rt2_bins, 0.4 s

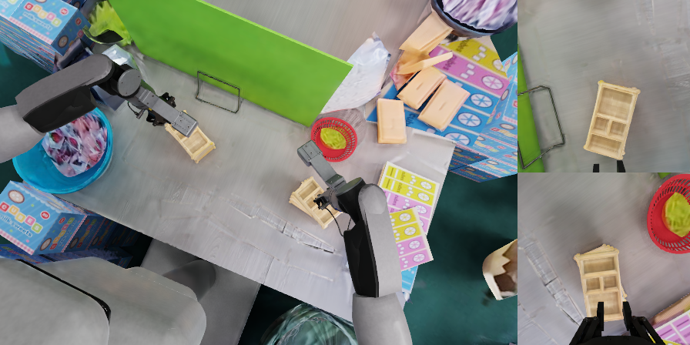R 393 -273 159, 12 9 -99, 82 -58 4, 22. L 431 190 159, 8 -14 -99, -97 21 -11, 22. Camera 232 -151 1071, 16 7 -99, 38 -92 0

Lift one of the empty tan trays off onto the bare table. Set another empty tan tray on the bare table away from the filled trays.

0 119 135 106 113 150 146 180 124 111 109 152 142 84 180
